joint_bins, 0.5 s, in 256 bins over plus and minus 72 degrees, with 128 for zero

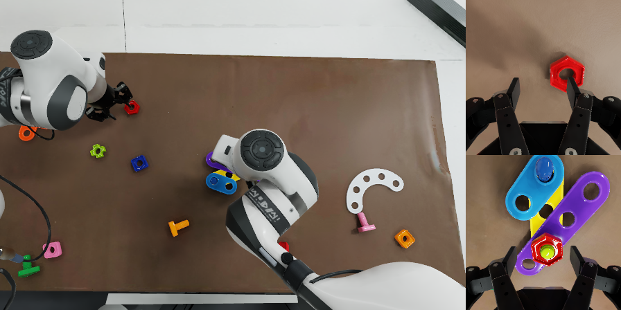R joints 15 23 21 -104 -9 126 -70, 523 -37 63, -1 1 -100, 94 35 -1, 74. L joints 3 37 -13 -83 9 119 -52, 715 365 40, 0 0 -100, 68 -74 0, 59. Camera 459 14 760, 15 -2 -99, 0 -100 2

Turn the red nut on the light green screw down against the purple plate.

115 130 143 127 122 128 42 217 128 128 128 128 128 128 128 173
